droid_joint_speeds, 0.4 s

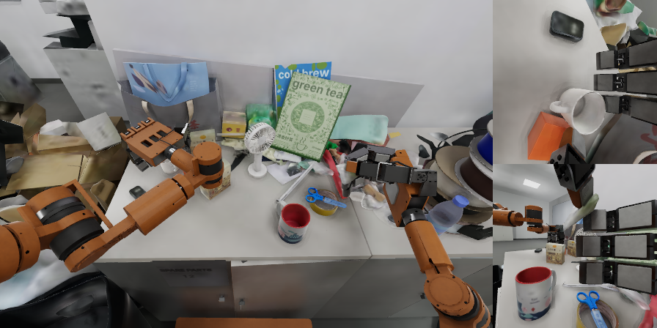R joints 80 -104 -74 -115 34 19 34, 489 -248 234, 5 100 -3, -59 5 81, 11, tips -134 -61 123, -116 -78 115, -87 -99 113, -67 -125 102. L joints -137 -104 -45 45 67 -94 88, 686 273 68, 8 -18 -98, -15 97 -19, 49, tips -133 57 131, -150 121 126, -117 140 128, -92 165 116. Torso joints 607. Base. Head 0 46. Camera 85 1 656, 69 0 -72, 1 -100 1

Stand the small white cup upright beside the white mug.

[0.00, 0.00, 0.00, 0.00, 0.00, 0.00, 0.00, 0.91, 0.000, 0.000, 0.000, 0.000, 0.000, 0.000, 0.000, 0.000, 0.000, 0.000, 0.000, 0.000, 0.01, 0.27, 0.25, 0.81, -0.20, -0.36, 0.49, 0.60, 0.000, 0.000, 0.000, 0.000, 0.000, 0.000, 0.000, 0.000, 0.000, 0.000, 0.000, 0.000, 0.000, 0.000, 0.000, 0.000, 0.00, 0.00]
